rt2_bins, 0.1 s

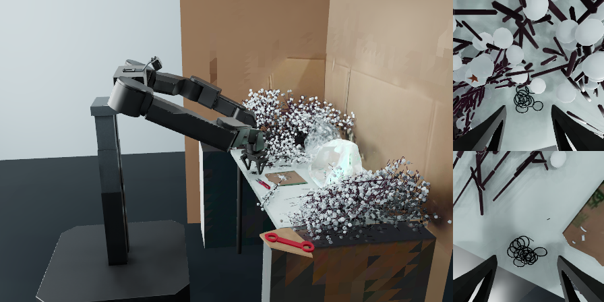R 513 60 21, 5 5 -100, 60 -80 -1, 70. L 546 313 22, 6 -2 -100, -28 -96 0, 52. Camera 138 -1757 787, 13 93 -34, 99 -13 0

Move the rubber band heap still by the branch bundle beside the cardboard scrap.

0 128 128 126 128 128 129 73 128 128 126 128 128 127 121
